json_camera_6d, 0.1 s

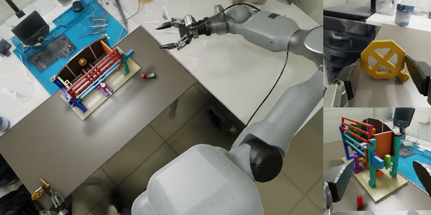R -9 -264 965, -97 20 12, -16 -95 26, 80. L -472 337 987, -77 -52 37, 57 -82 2, 57. Camera 1074, 0 -26 -96
{"right": {"position": [-0.009, -0.264, 0.965], "rotation": [-0.166, -0.237, -0.957, -0.160, -0.951, 0.263], "gripper": 0.080}, "left": {"position": [-0.472, 0.337, 0.987], "rotation": [-0.296, -0.231, -0.927, 0.571, -0.821, 0.022], "gripper": 0.057}}

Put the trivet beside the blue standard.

{"right": {"position": [-0.009, -0.264, 0.965], "rotation": [-0.165, -0.238, -0.957, -0.160, -0.951, 0.264], "gripper": 0.080}, "left": {"position": [-0.471, 0.334, 0.978], "rotation": [-0.298, -0.232, -0.926, 0.571, -0.821, 0.022], "gripper": 0.017}}
